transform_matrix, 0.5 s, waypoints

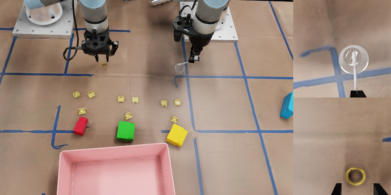R 255 -102 35, 0 0 -100, 0 -100 0, 35. L 293 244 84, 0 0 -100, -99 17 0, 2. Camera 866 16 804, -49 6 -87, 2 100 6
right matrix: 1.000 0.002 -0.001 0.255 0.002 -1.000 0.004 -0.102 -0.001 -0.004 -1.000 0.035; gripper: 0.035
left matrix: -0.169 -0.986 -0.001 0.293 -0.986 0.169 -0.002 0.244 0.002 0.000 -1.000 0.084; gripper: 0.002

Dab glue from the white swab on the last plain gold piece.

right matrix: 1.000 0.003 -0.001 0.254 0.003 -1.000 0.003 -0.102 -0.001 -0.003 -1.000 0.035; gripper: 0.036
left matrix: -0.169 -0.986 0.000 0.399 -0.986 0.169 -0.003 0.138 0.003 0.000 -1.000 0.078; gripper: 0.000
